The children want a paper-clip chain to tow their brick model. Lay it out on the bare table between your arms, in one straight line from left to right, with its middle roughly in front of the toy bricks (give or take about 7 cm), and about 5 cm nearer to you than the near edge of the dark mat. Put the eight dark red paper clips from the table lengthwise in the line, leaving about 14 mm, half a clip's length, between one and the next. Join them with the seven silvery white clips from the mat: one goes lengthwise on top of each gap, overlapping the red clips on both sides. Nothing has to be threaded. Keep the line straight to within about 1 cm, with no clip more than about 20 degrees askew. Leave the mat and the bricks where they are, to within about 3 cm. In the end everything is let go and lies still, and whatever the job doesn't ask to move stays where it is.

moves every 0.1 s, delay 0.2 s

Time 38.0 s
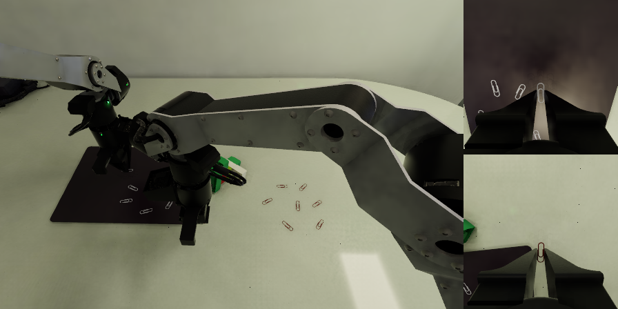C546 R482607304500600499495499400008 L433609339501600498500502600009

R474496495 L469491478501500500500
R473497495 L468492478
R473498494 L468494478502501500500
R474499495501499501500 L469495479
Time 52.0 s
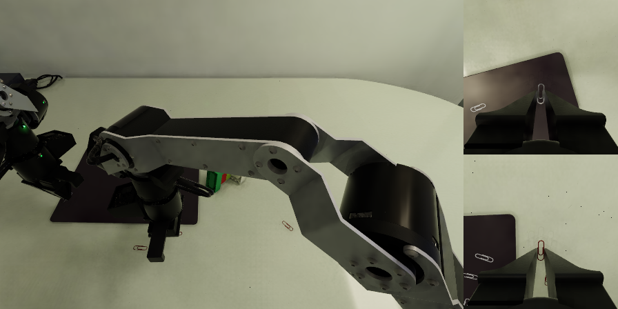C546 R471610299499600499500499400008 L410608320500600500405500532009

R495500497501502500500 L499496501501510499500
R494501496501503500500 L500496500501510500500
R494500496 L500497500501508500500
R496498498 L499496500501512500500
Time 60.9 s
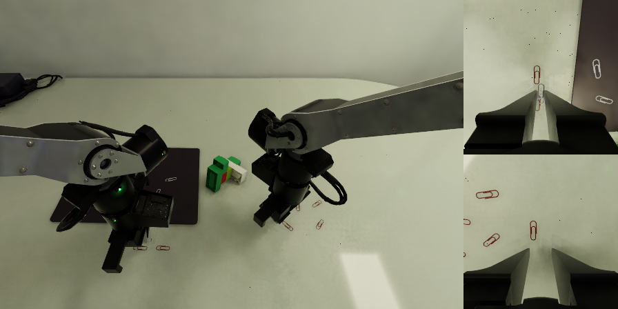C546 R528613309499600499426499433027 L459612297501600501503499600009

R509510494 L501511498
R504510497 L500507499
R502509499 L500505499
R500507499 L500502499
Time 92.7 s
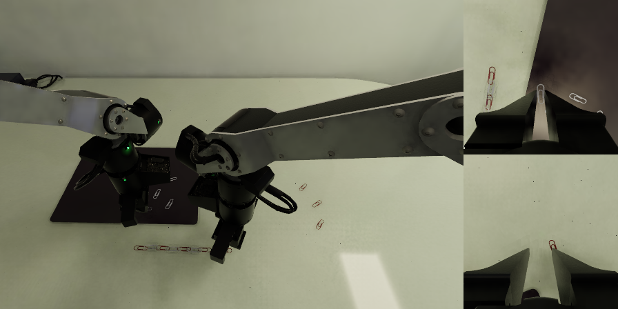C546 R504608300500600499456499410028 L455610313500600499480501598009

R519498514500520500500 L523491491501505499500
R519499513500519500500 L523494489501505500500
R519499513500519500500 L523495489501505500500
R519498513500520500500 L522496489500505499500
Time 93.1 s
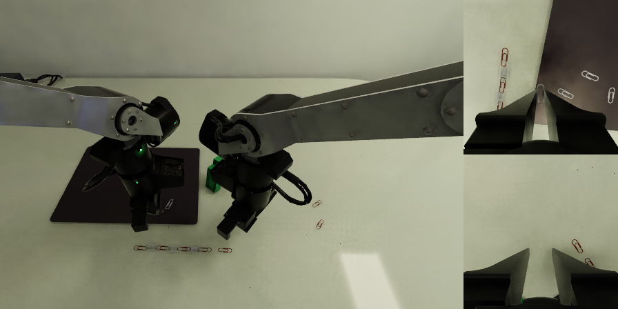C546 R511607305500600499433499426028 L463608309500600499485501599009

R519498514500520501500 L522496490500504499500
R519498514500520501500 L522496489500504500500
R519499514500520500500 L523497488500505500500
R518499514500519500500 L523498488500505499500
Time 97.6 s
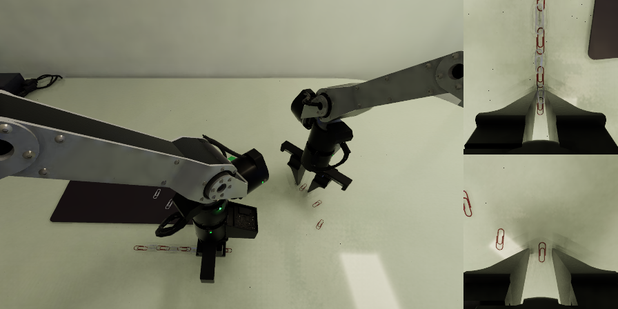C546 R547618333500600501431499572028 L492617295501600500504500600014

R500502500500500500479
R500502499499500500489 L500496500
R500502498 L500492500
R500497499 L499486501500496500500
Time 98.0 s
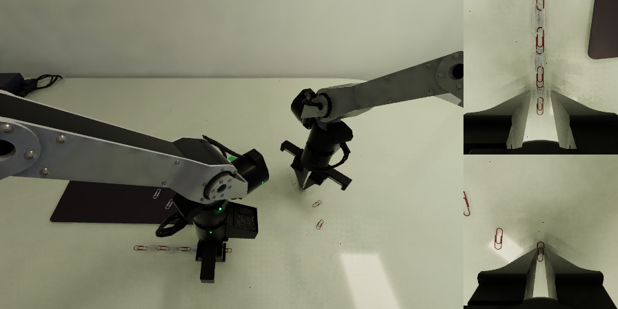C546 R546618334499600501431499572008 L492617295501600500504500600025

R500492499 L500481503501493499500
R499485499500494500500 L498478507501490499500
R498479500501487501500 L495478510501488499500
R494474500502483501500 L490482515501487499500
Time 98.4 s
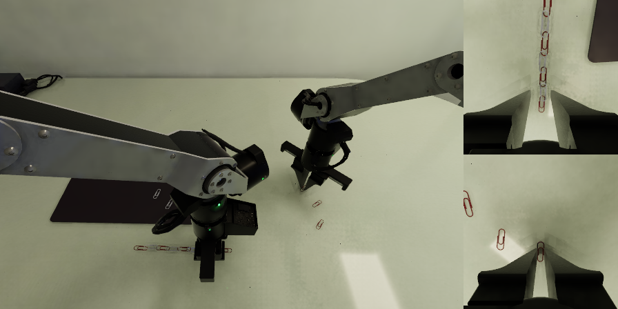C546 R547618332500600498429501571008 L491613294499600499497501600025

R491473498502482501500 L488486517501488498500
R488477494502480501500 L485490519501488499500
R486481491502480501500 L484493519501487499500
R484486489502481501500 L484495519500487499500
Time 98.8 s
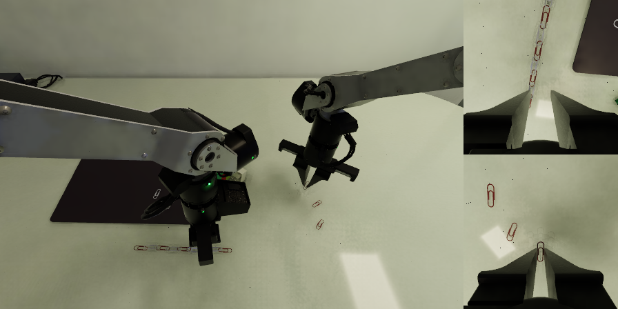C546 R545611331500600498414501550008 L487608299500600500481500598025

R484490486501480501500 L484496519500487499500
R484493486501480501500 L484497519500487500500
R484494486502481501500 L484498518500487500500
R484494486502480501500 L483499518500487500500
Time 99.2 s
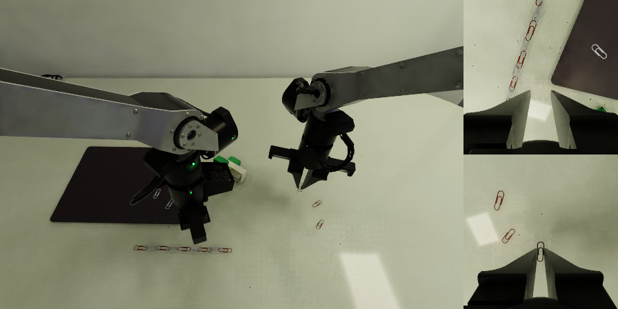C546 R539608325500600499403500525008 L481607306500600500465500594025

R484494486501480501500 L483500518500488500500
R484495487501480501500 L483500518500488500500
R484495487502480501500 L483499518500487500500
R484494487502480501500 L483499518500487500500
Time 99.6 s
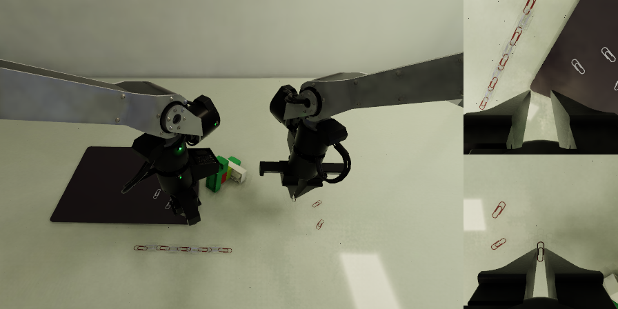C546 R534608319500600498400500497008 L475607313500600500450500587025

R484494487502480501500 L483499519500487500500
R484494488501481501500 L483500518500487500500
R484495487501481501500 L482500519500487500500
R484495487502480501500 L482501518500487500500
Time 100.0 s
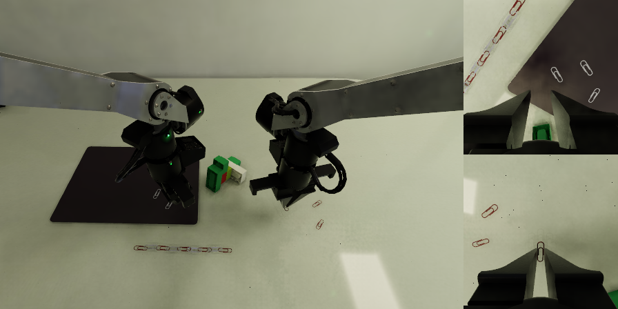C546 R528608314500600498405500470008 L469607319500600500436500577025

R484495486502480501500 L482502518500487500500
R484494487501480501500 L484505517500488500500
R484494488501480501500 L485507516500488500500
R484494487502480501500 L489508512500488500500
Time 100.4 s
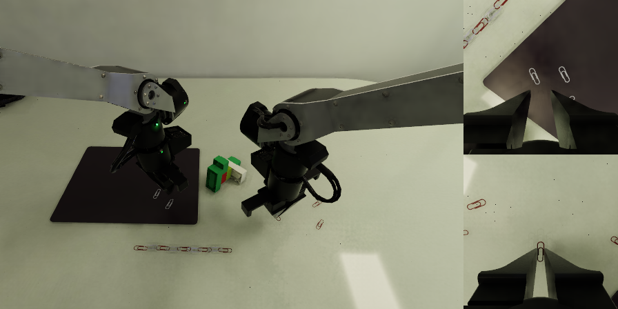C546 R522608308501600498417499445008 L463608326500600500425500566025

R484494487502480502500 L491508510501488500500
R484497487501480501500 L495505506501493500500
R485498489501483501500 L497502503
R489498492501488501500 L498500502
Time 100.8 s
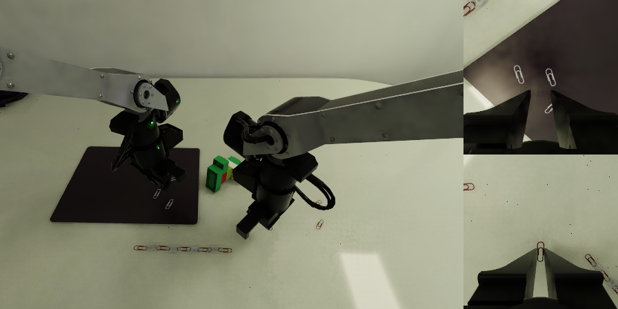C546 R517608302501600498435499424008 L460610329500600501416500555025

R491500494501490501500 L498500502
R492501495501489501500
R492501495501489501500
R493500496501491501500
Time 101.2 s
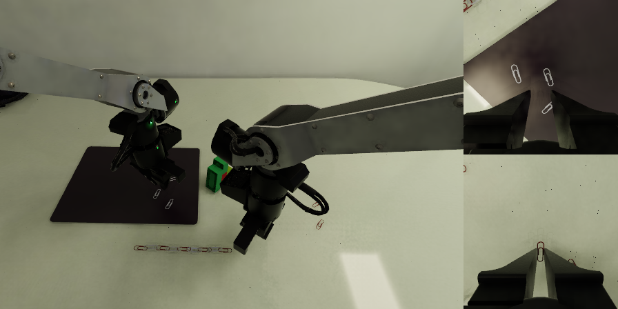C546 R514609299501600498448499414008 L460611330500600501416500554025

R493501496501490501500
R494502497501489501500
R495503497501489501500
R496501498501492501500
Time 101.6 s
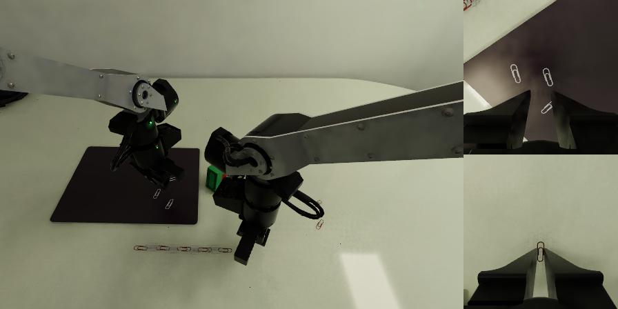C546 R512611297500600499460499408008 L460611330500600501416500554025

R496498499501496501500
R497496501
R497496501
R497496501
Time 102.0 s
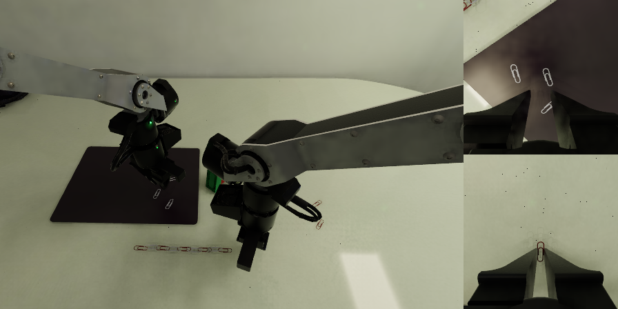C546 R512612297500600499466499406008 L460611330500600501416500554025

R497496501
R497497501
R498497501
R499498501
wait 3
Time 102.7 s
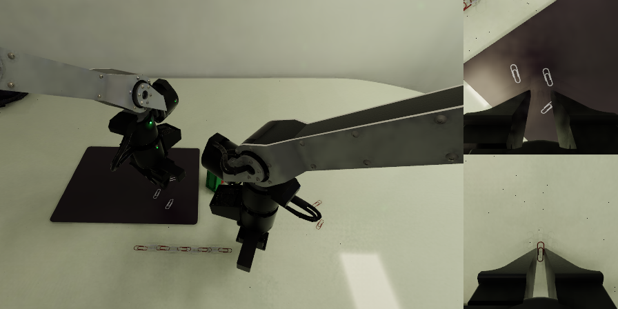C546 R511612297500600499467499406008 L460611330500600501416500554025

R496503497500492500500 L497502498500495500500
R492506494500483500500 L494504497500489500500
R493510493500480500500 L492507495499486500500
R496514495500481499500 L491508495500486500500
R500514497499490499500 L493508496500487500500
R502514497499497499500 L495508496500487500500
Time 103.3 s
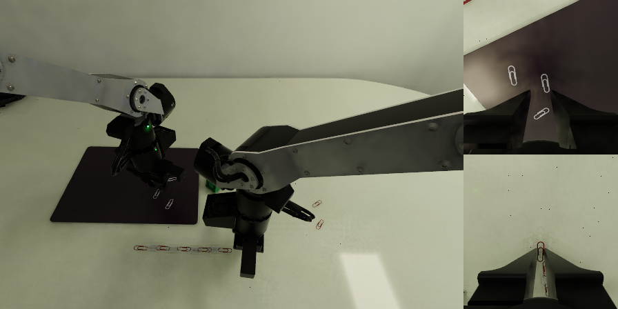C546 R508614295499600501493501400008 L457613329500600501407500538025

R502510498 L498508498500493500500
R502507498 L499508499
R501505498 L500507499
R501504498 L499506498
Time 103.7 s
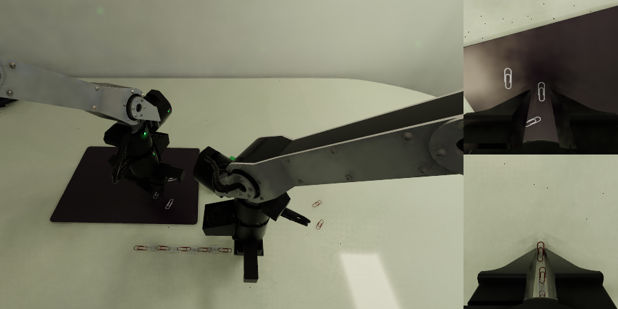C546 R508617295499600501496501400008 L456616329500600501404500527025

R501503498 L499504498
R502503498 L500502499
R502503498 L500502499
R502503499 L500502499
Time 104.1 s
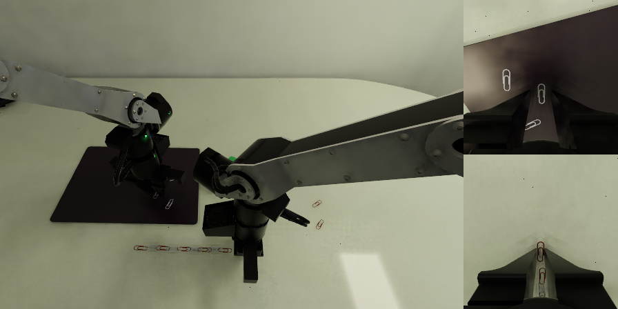C546 R508617295499600501496501400008 L456617328500600501404500527025

R501502499499501499521 L500502499
R500501499499501499521 L500502499
R500501500500500500512 L500502499500500500481
L500502499500500500481
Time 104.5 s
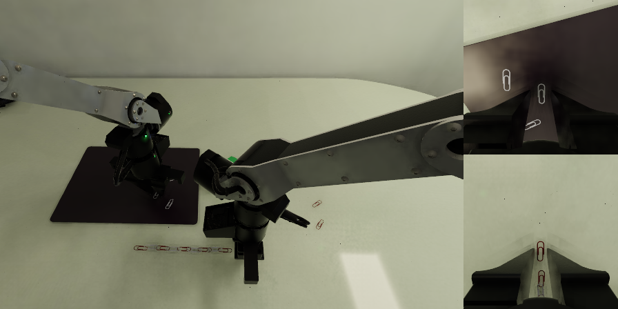C546 R508618295500600500496500400026 L456617328500600501404500527025

R500495500 L499503498499500500488
R500491500 L499502497
R500486501500507500500 L499498497
R501481502500513500500 L499493497
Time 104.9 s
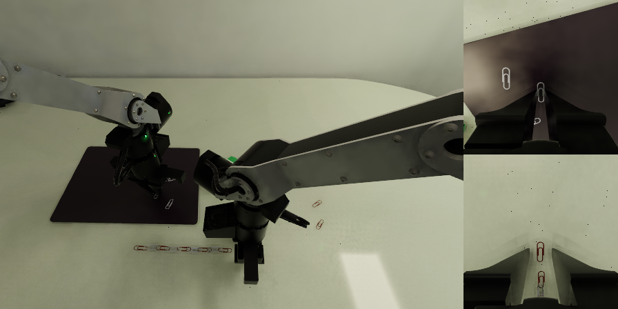C546 R508617295500600500496500400027 L456617329500600502404500527009

R504480503500516501500 L500487497499504500500
R506480504501518501500 L502480499500508500500
R511484505501520501500 L507475499502510499500
R514487506501520501500 L512473500503511499500
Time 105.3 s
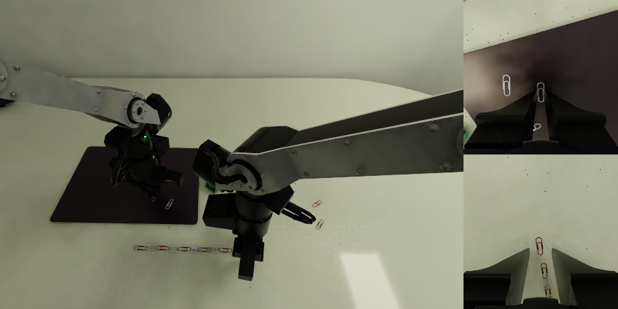C546 R510611295500600499475499403027 L455616326499600498405500532009

R517492507500520500500 L517476495503512499500
R519496506499519499500 L520480492503513499500
R519498505500519500500 L522485490502513499500
R519499505500520500500 L522488489502513499500
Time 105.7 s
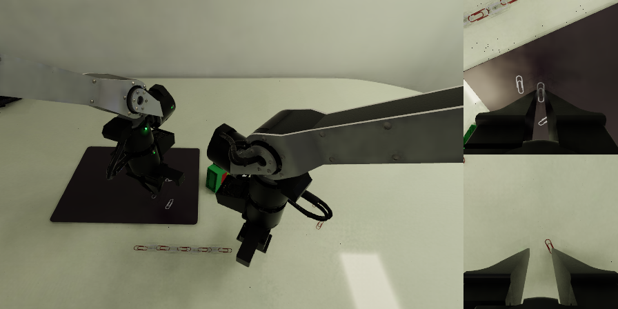C546 R515607297500600500449500414027 L460609324499600499411500546009

R519499505500520500500 L522491488502513499500
R518500505500520500500 L522493487502513499500
R518499505500520500500 L522494487502513499500
R518499506500519500500 L522494487502513499500
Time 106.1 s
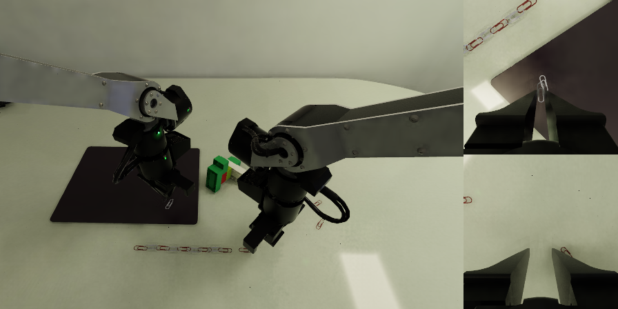C546 R522607298500600499427500432027 L467608319499600499420500560009

R518500506500519500500 L522493487502513499500
R518500505500520500500 L523493487502513499500
R518500505500520500500 L523493487501513499500
R518499506501520501500 L523494487501513498500
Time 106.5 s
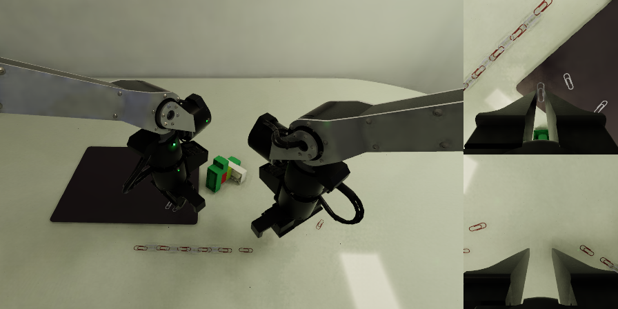C546 R529607300500600499411500455027 L475608313499600499431500572009

R517499506501520501500 L522494487502513498500
R517499505500519500500 L523494487501513499500
R517500505500519500500 L523494487501513499500
R518500505500520500500 L523494487501512498500
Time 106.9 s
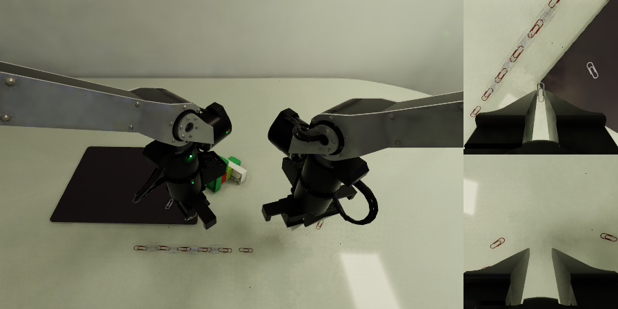C546 R535607302500600500402500481027 L482608307499600499444500583009

R518501505500520500500 L523496487501512498500
R516503505500517501500 L522498488501512499500
R511503503500512501500 L516498492501509499500
R509503502500511500500 L514499494501507498500
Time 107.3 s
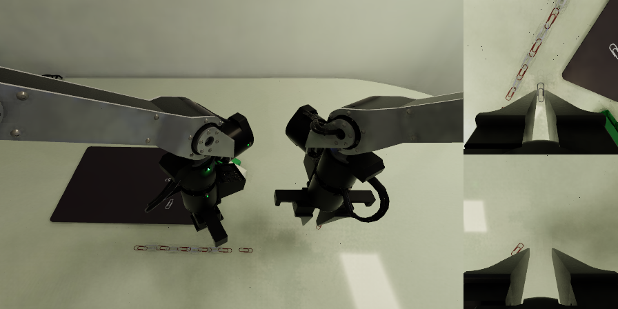C546 R542607304500600499400500507027 L489608301499600499458500591009

R507504502501511500500 L512499495502507498500
R508504503501510500500 L512499495501507499500
R507504502500508500500 L510499496501506499500
R505502502500505500500 L507498498501504499500
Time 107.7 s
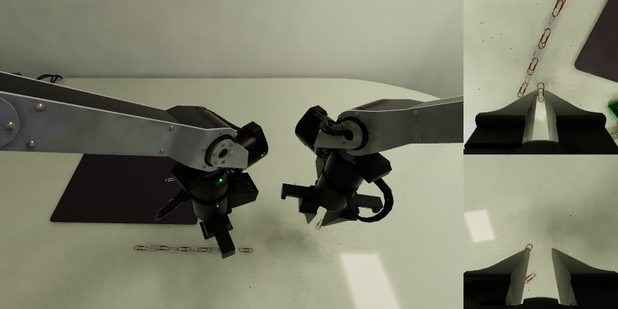C546 R544609305500600500402500521027 L493609299500600500466500594009

R505503502500507500500 L507498498501505499500
R505505502500510500500 L508499498501506499500
R506506501500511500500 L509501497501507499500
R505505500500508500500 L507500498501506498500
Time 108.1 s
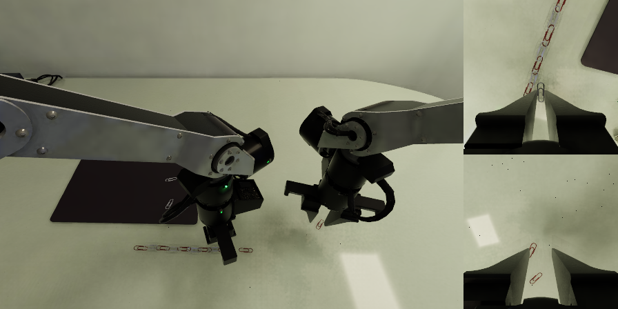C546 R546610306499600500405499531027 L494611298499600499471501596009

R503503500500504500500 L505498500501503498500
R502502501 L504496501
R502501501 L504495500
R502501500 L504495501
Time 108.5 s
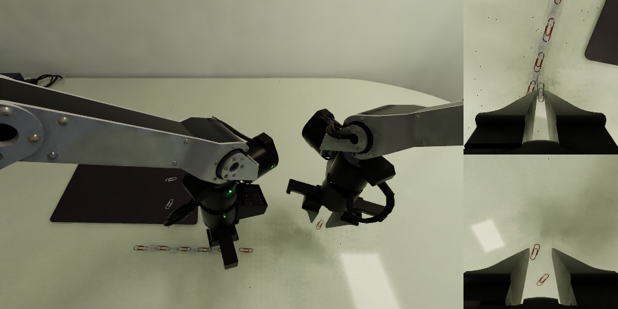C546 R546611306499600500407499537027 L495612297500600500475500597009

L503495500
L502496500
L502497500
L502497500
L501498500
hold
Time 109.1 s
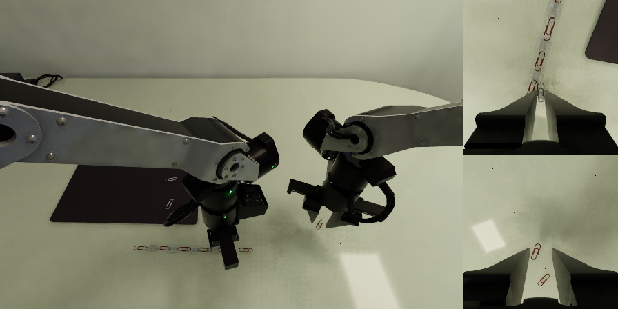C546 R547611306499600500407499538027 L496611297500600500476500597009

hold
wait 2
R502502502500506500500 L506502498500505500500
R505505504500512500500 L511504495500510500500
R507508505499513500500 L515507493500511501500
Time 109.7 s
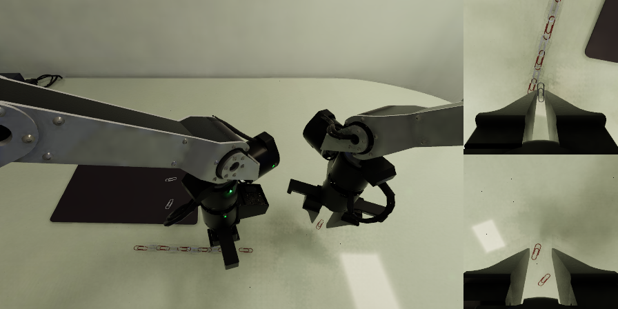C546 R547611306499600500409499541027 L496611297501600500478500598009

R507509504499513500500 L515511493499511501500
R505510503500514500500 L511511495500512501500
R503510502500514500500 L507511497500512501500
R502510500499507500500 L503512498500506501500
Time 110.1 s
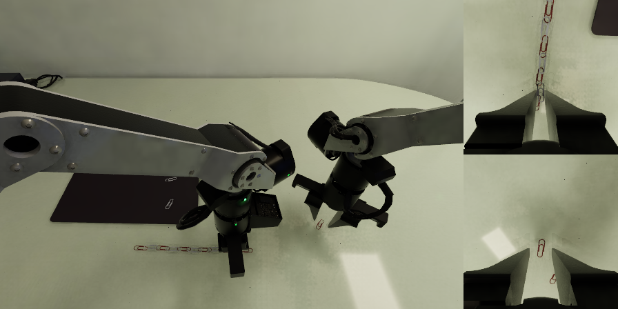C546 R550614308499600501419499559027 L502613295501600500495500600009

R501509499 L501512500
R500507499 L499510500
R499505499 L498508499
R499503500 L498506499
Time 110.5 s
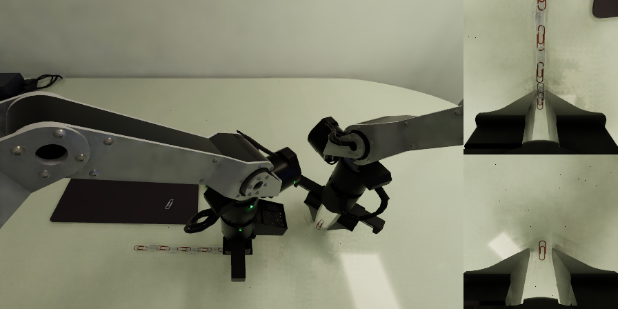C546 R550618308500600500424500565027 L503616294502600500501500600009

R499502500 L498504500
R499502500 L498504500
R499502500 L498504500
R499502499 L498503500
R499502500 L499502500
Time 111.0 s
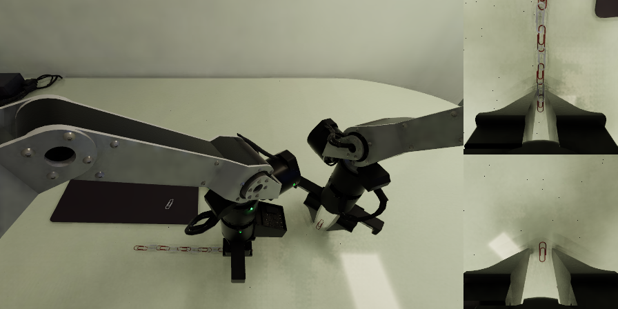C546 R550618308500600500424500565027 L503617294501600500501500600009

R499502500500500500479 L499501500500500500519
R499502500500500500479 L500500500500500500519
R500502498499500500490 L500500500500500500513
R501502497
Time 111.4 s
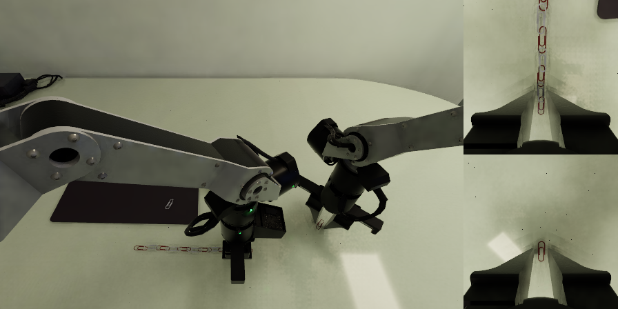C546 R550618309499600501424499565008 L503617294501600500501500600024

R501498497 L500496501
R501493497 L500492500
R499486499500493500500 L499486501
R498479501501487501500 L499481504501498499500
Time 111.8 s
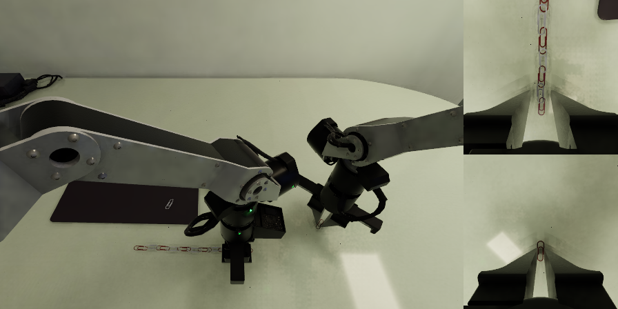C546 R550618308500600500424500565008 L502617294500600499501501600025

R494475503503483501500 L497478509501497499500
R492474503503481501500 L493478513501497499500
R489478501502480501500 L488482519501497499500
R488482500502481501500 L486486521501497499500
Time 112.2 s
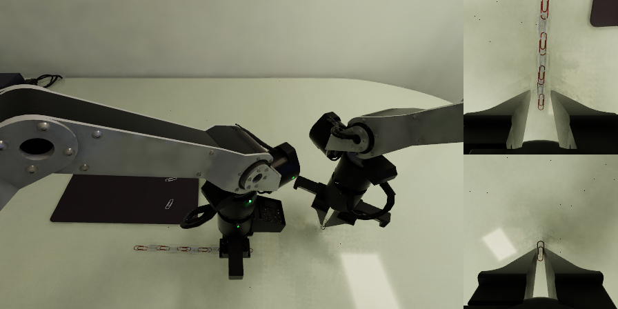C546 R550612307500600498411501546008 L501611295500600499498501600025

R487487498502481501500 L483490523501497499500
R486490498502480501500 L482493524501497499500
R486493497502480501500 L481495525500497499500
R486494497502481501500 L481496525500497500500
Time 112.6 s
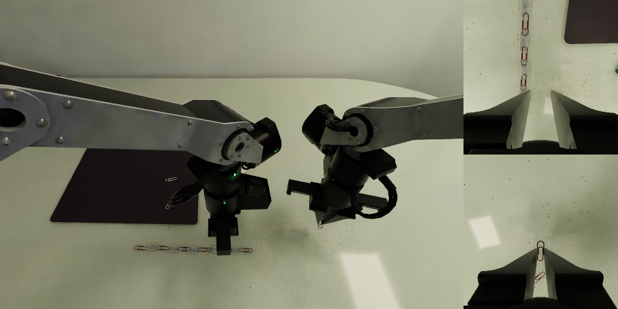C546 R545609305500600498402500519008 L495608303500600499495501600025

R487494497502480501500 L482498524500496500500
R487494497502480501500 L482499523500497500500
R486494497502481501500 L481500523500497500500
R486494497502481501500 L481500524500497500500
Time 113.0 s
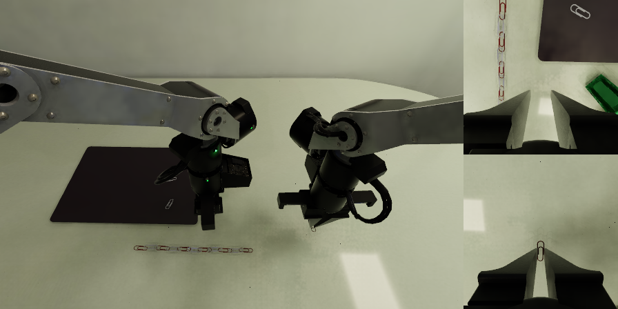C546 R541608303500600498400500491008 L488607312501600500491500600025

R486495497502480501500 L481500524500497500500
R486495497502480501500 L481500524500497500500
R485495497502480501500 L481500524500497500500
R485495497501480501500 L481500524500497500500
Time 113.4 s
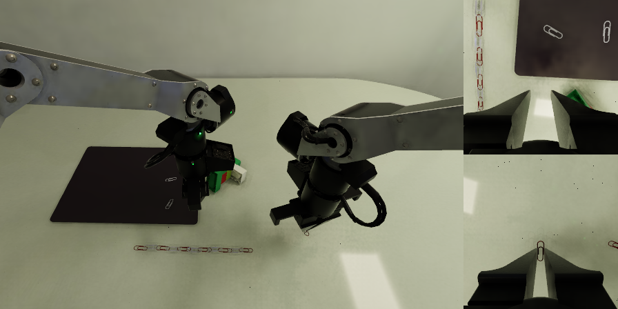C546 R536608301500600498407499464008 L481607321501600500487500599025

R486495497501480501500 L481500524500497500500
R486495497501481501500 L481499524500497500500
R486495496501481501500 L481501524500496500500
R487496496502481501500 L481503523500497500500
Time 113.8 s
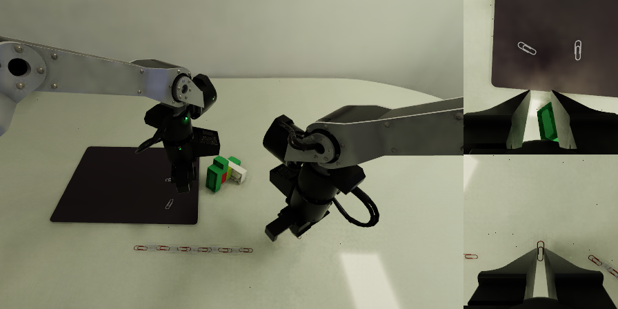C546 R531608299500600499420499439008 L474607330501600500483500599025

R491496498502488501500 L487503515
R491497499501489501500 L490504512500498500500
R491498499501487501500 L490504512
R490498498501488501500 L490505512500499500500
